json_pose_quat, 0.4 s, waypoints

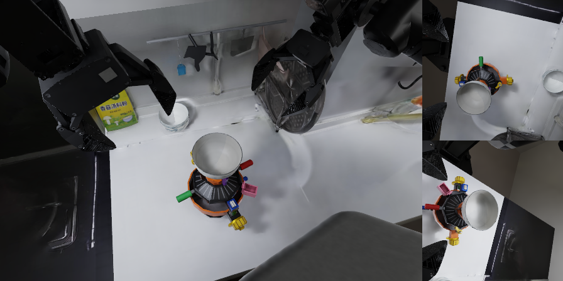R 458 -128 378, -24 68 -70, 94 34 0, 92. L 386 127 461, 7 -25 -97, 23 -94 26, 92. Camera 143 81 766, 54 -15 -83, -26 -97 0
{"right": {"position": [0.458, -0.128, 0.378], "rotation": [0.317, -0.529, -0.754, -0.225], "gripper": 0.092}, "left": {"position": [0.386, 0.127, 0.461], "rotation": [0.128, 0.984, 0.118, 0.019], "gripper": 0.092}}

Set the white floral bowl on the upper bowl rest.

{"right": {"rotation": [0.317, -0.529, -0.754, -0.226]}, "left": {"position": [0.387, 0.132, 0.468], "rotation": [0.129, 0.984, 0.119, 0.019]}}
